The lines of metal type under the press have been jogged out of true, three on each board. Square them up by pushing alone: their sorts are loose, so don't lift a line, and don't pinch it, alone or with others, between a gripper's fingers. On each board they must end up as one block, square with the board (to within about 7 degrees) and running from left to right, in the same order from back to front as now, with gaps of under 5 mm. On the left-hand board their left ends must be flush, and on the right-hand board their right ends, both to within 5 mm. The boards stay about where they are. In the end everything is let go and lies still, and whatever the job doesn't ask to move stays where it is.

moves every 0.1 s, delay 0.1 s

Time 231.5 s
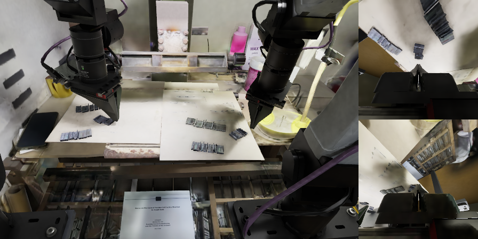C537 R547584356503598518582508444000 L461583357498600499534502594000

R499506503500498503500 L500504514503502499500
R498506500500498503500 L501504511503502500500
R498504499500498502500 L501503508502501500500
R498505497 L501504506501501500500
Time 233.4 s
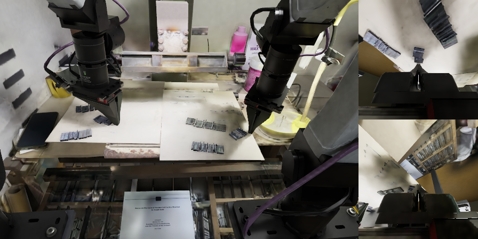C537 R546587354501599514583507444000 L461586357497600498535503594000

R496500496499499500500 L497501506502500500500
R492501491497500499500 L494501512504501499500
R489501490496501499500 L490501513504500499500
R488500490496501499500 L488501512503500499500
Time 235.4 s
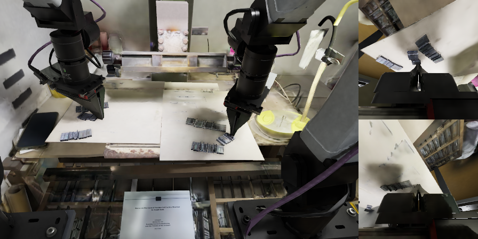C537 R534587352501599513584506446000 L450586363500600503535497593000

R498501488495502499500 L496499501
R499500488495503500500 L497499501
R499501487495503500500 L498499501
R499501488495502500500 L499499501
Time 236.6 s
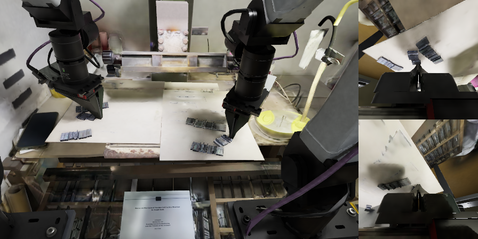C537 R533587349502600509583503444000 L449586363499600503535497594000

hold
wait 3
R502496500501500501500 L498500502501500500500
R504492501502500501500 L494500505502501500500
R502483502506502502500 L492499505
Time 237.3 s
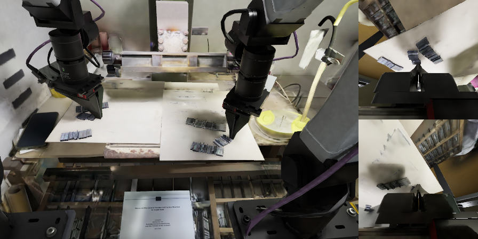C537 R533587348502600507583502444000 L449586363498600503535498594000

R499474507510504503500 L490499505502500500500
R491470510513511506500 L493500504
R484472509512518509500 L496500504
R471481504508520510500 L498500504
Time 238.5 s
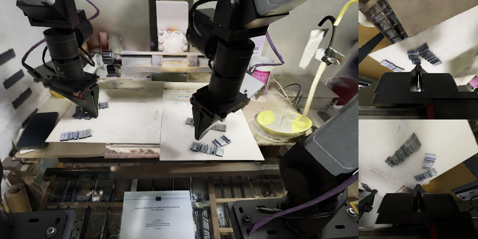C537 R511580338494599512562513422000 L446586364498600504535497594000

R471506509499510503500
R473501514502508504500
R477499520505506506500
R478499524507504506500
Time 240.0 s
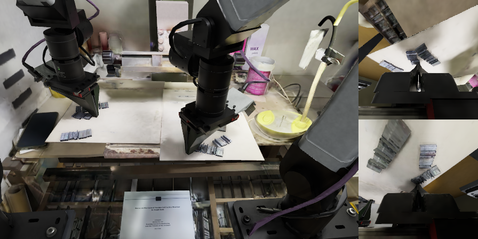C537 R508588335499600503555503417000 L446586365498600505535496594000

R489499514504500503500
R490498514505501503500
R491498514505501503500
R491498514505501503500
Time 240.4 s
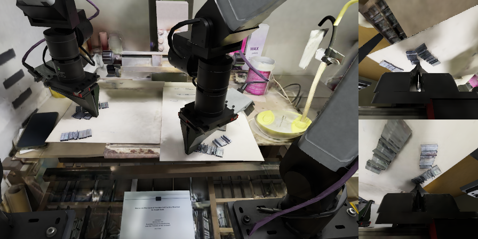C537 R508588336499600502555502417000 L446586365498600505535496594000

R491498514505501503500
R492498513505501502500
R492498513505501502500
R492499513505501502500
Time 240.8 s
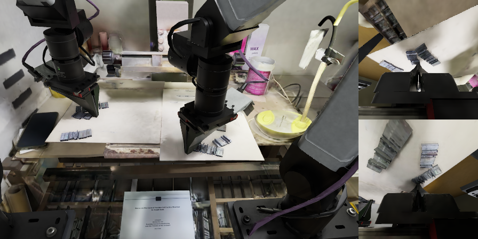C537 R508588336499600502555503417000 L446586365498600505535496594000

R492499513505501502500
R494499511504501502500
R494499511504501502500
R494499511504500502500
R495499510504500502500
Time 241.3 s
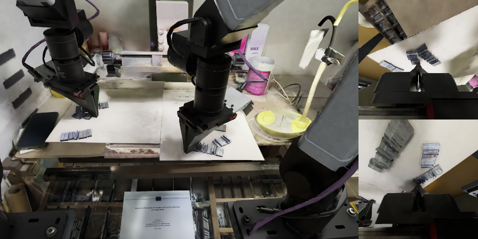C537 R507588337499600503555503417000 L446586365498600505535496594000

R496499508504500501500
R498499506503500500500
R501499502
R502499499
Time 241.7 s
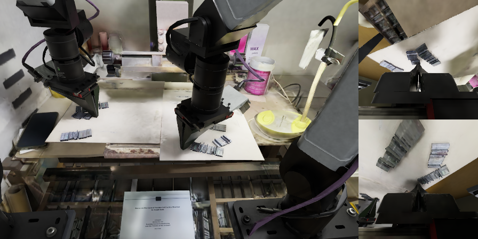C537 R505588339497600506554507416000 L446586364498600505535496594000

R502499499
R502499498
R502499499
R502499499
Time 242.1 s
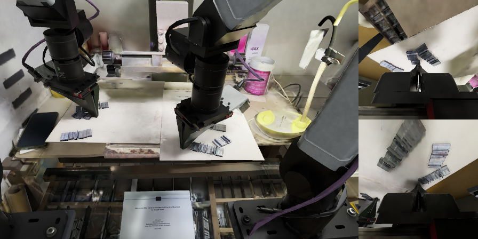C537 R505588339497600507555508417000 L446586364498600505535496594000

hold
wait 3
R509500494496500498500 L503494501502500500500
R516500489493501495500 L506489502504500500500
R519500486492500494500 L506479504508497499500
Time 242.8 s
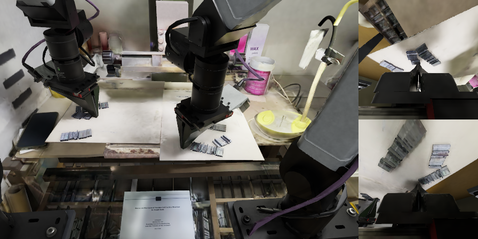C537 R506588339498600507554507416000 L446586364498600505535496594000

R521500483491499494500 L504470508512494498500
R520499482490498494500 L498470507513487498500
R520499481490498494500 L492476506511480497500
R518499482490498495500 L486490516505475497500
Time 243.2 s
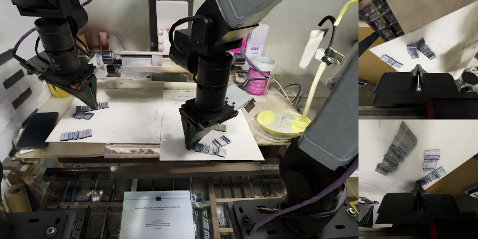C537 R510588338502600503553502415000 L446578364499599514526487596000

R515500484492497496500 L482500529501473497500
R512499486493497497500 L486502529500480498500
R509499487494497497500 L491506531498486499500
R509499487494498497500 L494506526497490499500
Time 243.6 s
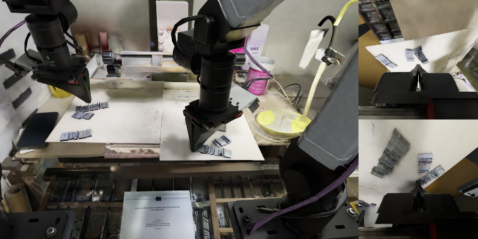C537 R511588337503600501554499416000 L441579370498599514505486599000

R508499488494498498500 L494507527496491500500
R508499489494498498500 L494507521496492500500
R506500490495499498500 L496505513496494500500
R504500492496499499500 L497506507496496500500
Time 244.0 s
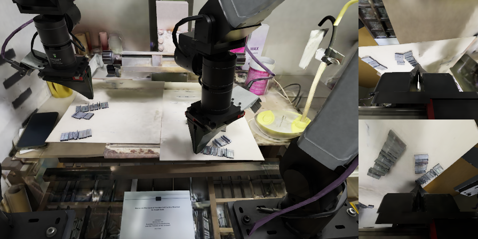C537 R513588335505600498555495416000 L440581377498599511498489599000

R501500495 L498508505497498500500
R500500497 L498510505497498500500
L498508504
R498500500 L499507506
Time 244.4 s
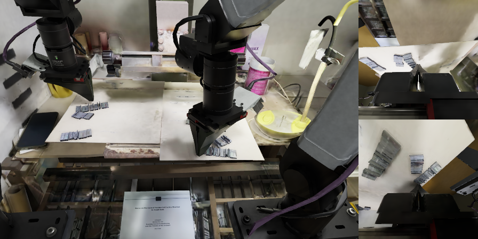C537 R514588334507600496555493417000 L439583377498600508497492600000

R498500500 L499507507
R498500501 L499508509499500500500
L500508510500501500500
L500505511
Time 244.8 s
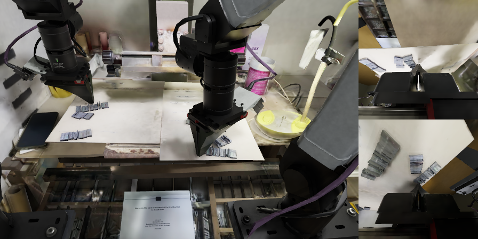C537 R514588334507600496555493417000 L439585377498600507496493600000

L500503510
L500503509
L500503509
L500503509
L500502508
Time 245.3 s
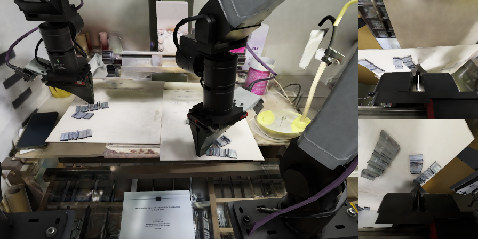C537 R514588334506600495555492417000 L439586378498600507496493600000

L499500506
L500499504
hold
hold
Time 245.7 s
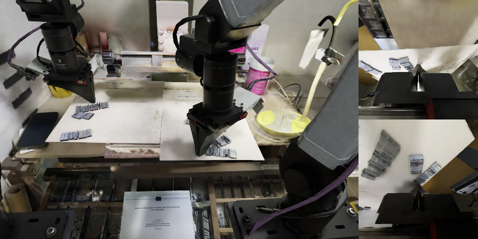C537 R514588334506600495555493417000 L439586380498600508497492600000

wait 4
R495496503503500502500 L504500490496500500500
R490491506506500504500 L507501481491501500500
R486481509508501506500 L509501477489501500500
R483471512510502508500 L508500474488500500500
R496471503508505506500 L508500474489500500500
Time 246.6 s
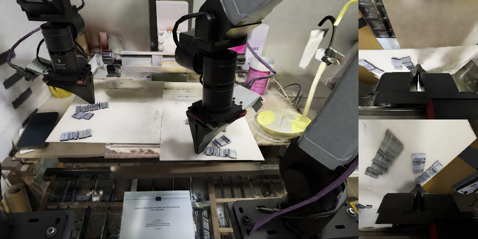C537 R511584337503600500555499417000 L440586377498600504497496600000

R514477489503508503500 L507500473488500500500
R533489477499511500500 L507500473488499500500
R543498471497512498500 L507499473489499500500
R539504472496509497500 L506499476490499500500
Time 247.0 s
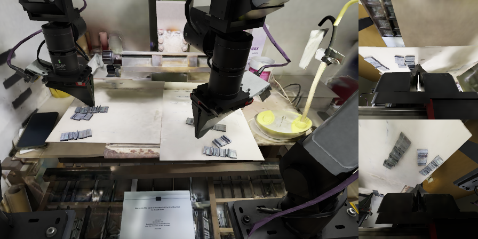C537 R517578336498600507547507412000 L441586374498600498498502600000

R532509477494508496500 L505499478491499500500
R526514482492507496500 L505499478491499501500
R522516483492506496500 L505499479491499501500
R514517486493503496500 L503500482492499500500
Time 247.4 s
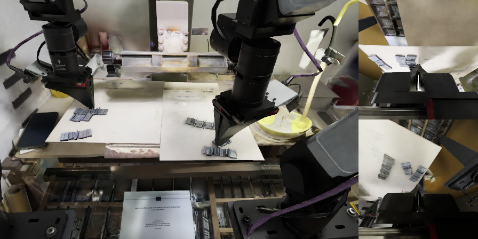C537 R525580333501600503537502407000 L441586372498600495498505600000

R508518488493500497500 L501500484493498500500
R504518492494499497500 L500500486494498500500
R503513495497499499500 L501500486494498500500
R502511497499498499500 L502500486494499500500
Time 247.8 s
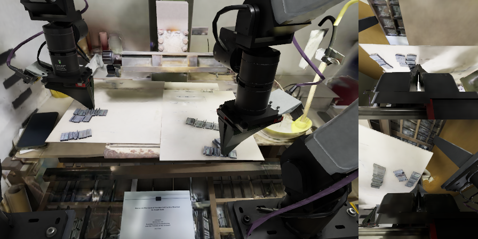C537 R527584331504600495536494407000 L441586372498600494498506600000

R502512496 L502500486494499500500
R504512492497498499500 L502500486494499500500
R504510489496498498500 L502500487495499500500
R505507489496499498500 L501500490496499500500
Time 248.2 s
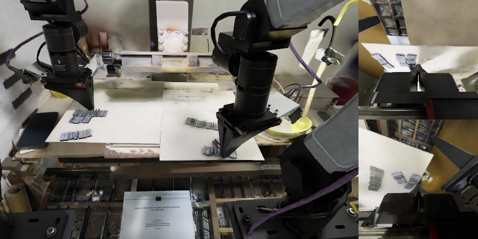C537 R527586330505600494536492407000 L441586370498600492497508600000

R504506490497499498500 L501500493
R504506491 L500500495
R504505491 L500501497
R503505491
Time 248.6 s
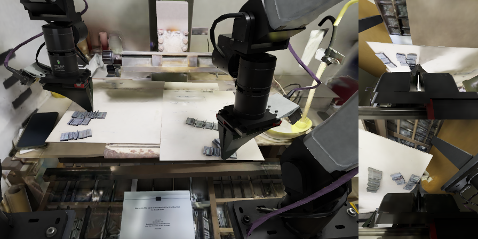C537 R527586330505600493536491407000 L441586368498599489496511599000

R503505491
R503505491
R503504493
R502502496
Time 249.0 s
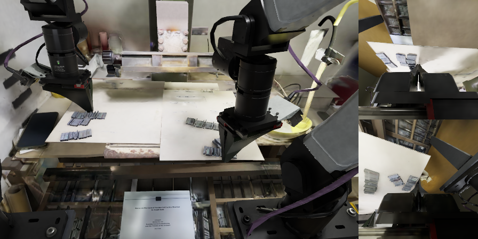C537 R528587328506599491536490407000 L441586368498599489496511599000

R501501498
hold
hold
hold
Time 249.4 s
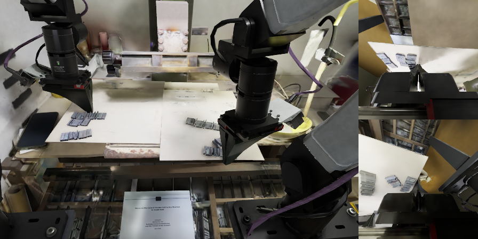C537 R528587328506599490536489407000 L441586368498599489496511599000

hold
R495500510505499502500 L500496508504500500500
R491501519510499504500 L500492515508500500500
R490500523511499505500 L501481521512500500500
R490499524511499505500 L501469526515501500500
R491498523511499505500 L500465520517502500500
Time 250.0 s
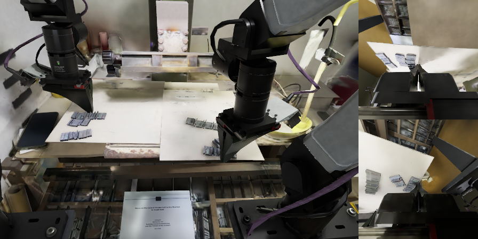C537 R527588331504600496536494407000 L441585368498600490496510599000

R491498524511500505500 L499463513517503500500
R492497524511500505500 L497472495515503500500
R492497525511500505500 L495484478511503501500
R493497523510500504500 L496491483508503501500
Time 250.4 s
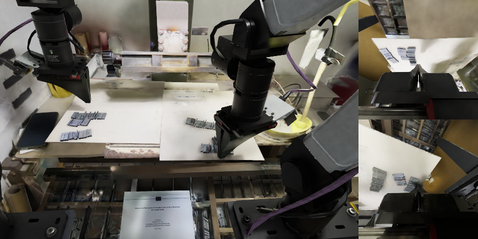C537 R526588333502600499538499407000 L441578364498600499498501600000

R495497521509501504500 L495492486508503501500
R496497518508501503500 L494492485508502501500
R497497517508501503500 L492494473507502501500
R498498515507501502500 L493491485508501501500
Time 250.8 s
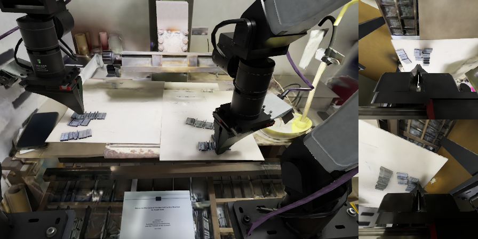C537 R525588336500600503538502408000 L440579353498600499499501600000

R499498513506501502500 L494492486508502501500
R500498512505501501500 L495494482507503501500
R501498511505501501500 L496495475505503501500
R500498511505501501500 L495500480501502501500
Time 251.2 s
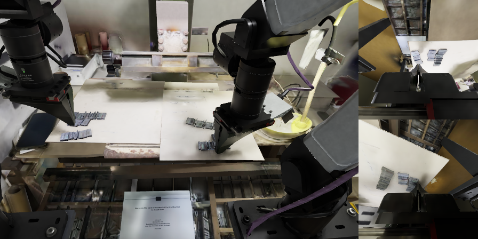C537 R525588336500600503538503408000 L439578343498600500500500600000

R500498511505501501500 L496505485498502500500
R499498510505501501500 L496509486495502500500
R499498510505501501500 L496511493496502500500
R500498510505501501500 L497512501497502500500
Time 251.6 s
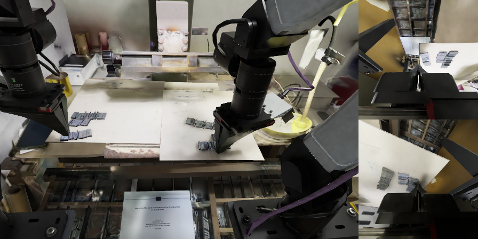C537 R525588336500600503538503408000 L439580338498600497501503600000

R500498509504501501500 L497512505
R500498508504501501500 L498509508
R499499505 L498507510503501501500
R500499503 L498507511503501501500
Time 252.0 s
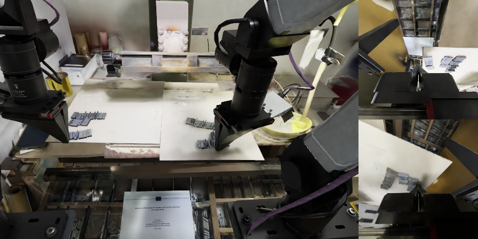C537 R525587338498600507537507407000 L439583337498600492502508600000

L500507507502501500500
L502506504501501500500
L503504503500501500500
L502502505
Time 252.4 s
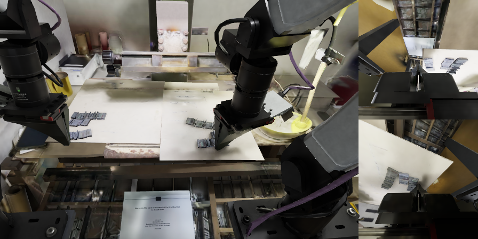C537 R525587339498600507537507407000 L439585336498600490502510600000

L501502506
L501500506
L501500507
L501500507
L501500507
L501499507
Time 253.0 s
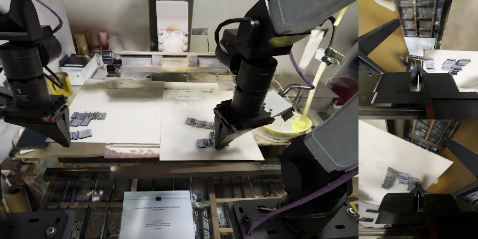C537 R525587339499600508537508407000 L439586336499599489502511599000

L500499507
L500499506
L500499505
L500498504
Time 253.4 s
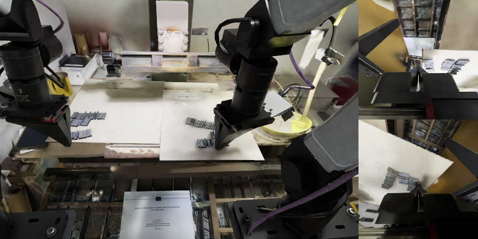C537 R525587339499600508537508407000 L439586337498600490502510600000

L500498502
hold
hold
hold
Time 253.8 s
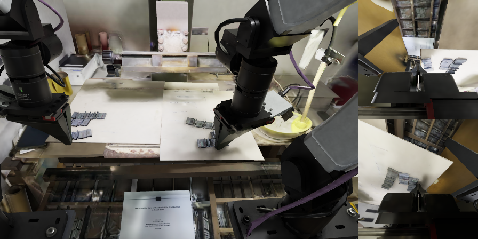C537 R525587339499600508537508407000 L439586338498600491502509600000

R500496495 L497500512506500501500
R501491490 L494501524511500501500
R500484493504501501500 L492501526512500501500
R500480494504503502500 L491500524511501501500
R500479502507508503500 L492500517508501501500
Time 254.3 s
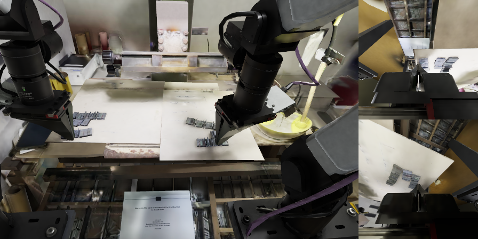C537 R525582341496598517536517408000 L439586343498600499502501600000

R499480510509513504500 L492500511505501501500
R497485523507514504500 L494500507503501501500
R496491533505514503500 L494500505
R494493544504514503500 L495500504
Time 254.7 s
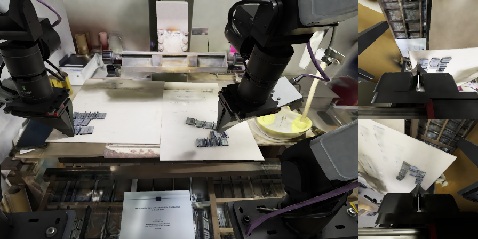C537 R525578344496597524527525407000 L438586345498600502502498600000

R492491541505511503500 L495500504
R492491546506512503500 L496500503
R493492548505514503500 L497500502
R495495546504514503500 L498500501
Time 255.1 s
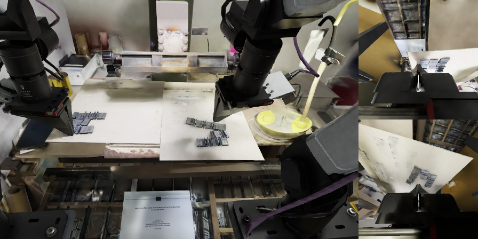C537 R525578355498596527518527405000 L437586345498600503503497600000

R494500541502513503500
R493505535500512502500
R493505527500510502500
R494504519500508502500
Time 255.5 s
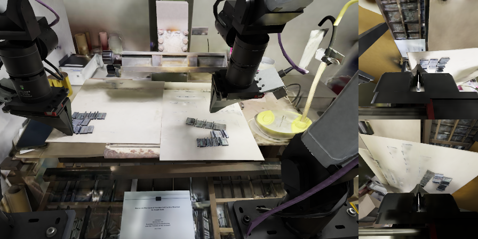C537 R524580364501596526508526404000 L437586346498600503503497600000

R495502513501505502500
R495507510499504501500
R496511509498503501500
R496509508498503501500
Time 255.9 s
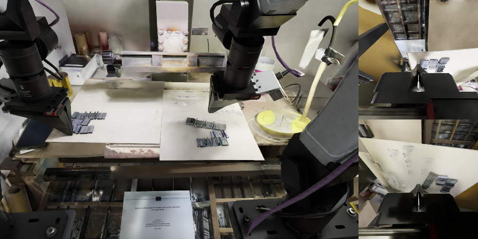C537 R524582365501597526506525403000 L437586346497600504503497600000

R496508507498503501500
R496508505498503500500
R497507505498503501500
R497507503498502501500
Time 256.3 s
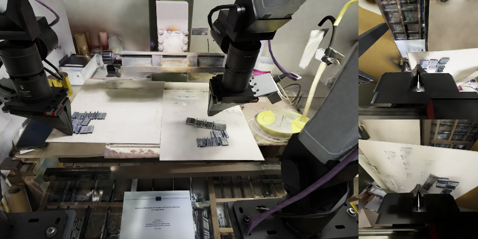C537 R524584365502597524506524403000 L437586346497600504503497600000

R497507501498501501500
R497509498497501500500
R498511496496501500500
R498510496496501500500
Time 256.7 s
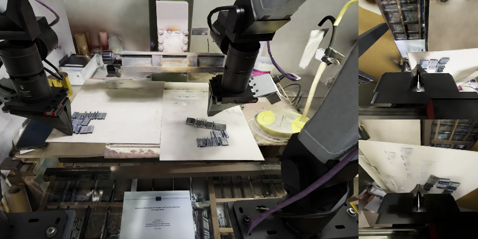C537 R524585366502597524506524403000 L437586346497600504503497600000

R498509496496501500500
R498508496496501500500
R498508497496501501500
R498508497497501501500
R498508497497501501500
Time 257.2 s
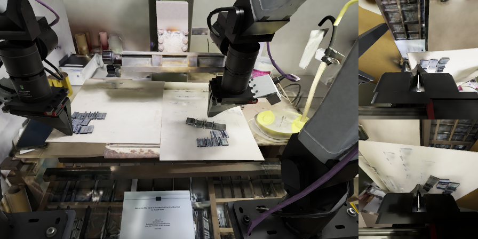C537 R524585365502597523506523403000 L437586346497600504503497600000

R497506498
R497504498
R497502499
R497500499
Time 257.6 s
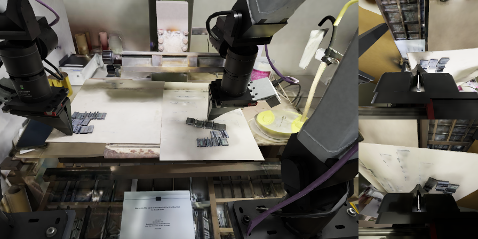C537 R524587365503598522505522402000 L437586346497600504503496600000

R497500499
R498500499
hold
hold
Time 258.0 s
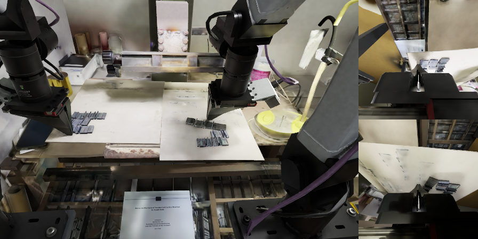C537 R524587365502598521505521402000 L437586346497600504503496600000

hold
hold
R496501496 L501495498502500500500
R493501493500499499500 L502489496503500500500
R492501489 L502483492504500500500
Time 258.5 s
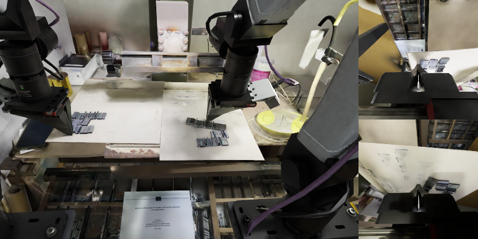C537 R523587364501598521504521402000 L437585346497600504503496600000

R493500486 L503477487504500500500
R497499485 L503469483507500500500
R500499484 L503465480508500500500
R502499487 L503475480504500500500
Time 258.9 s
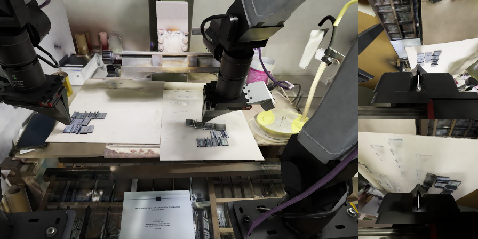C537 R520587362500597523504523403000 L437575347496598518503482598000

R504499490 L503479482503500499540
R505499493 L503484484502500499540
R505499493 L503480488505500500531
R506499493 L503478491506500500500
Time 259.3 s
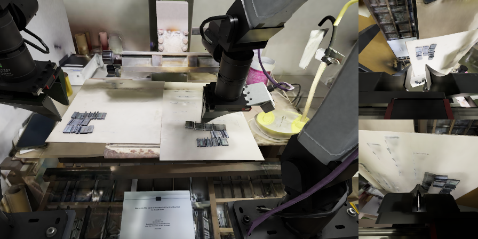C537 R520587362500597523504523403000 L437568345496597525503475597041

R506498493 L502481492505500499500
R506498493 L502487493
R506498493 L502489494503500499540
R506498493 L502489495503501500540
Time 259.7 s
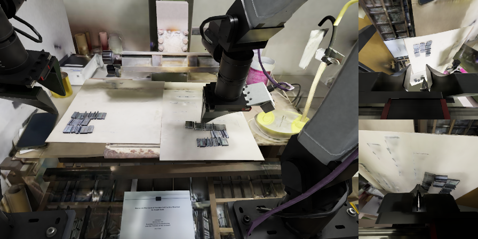C537 R520587362500597523504523403000 L437564345495595530503470595058

R506499494 L502487497505501500529
R505499495 L502487498505501500506
R504499497 L502487498505500500500
R502499498 L502488498505500500500
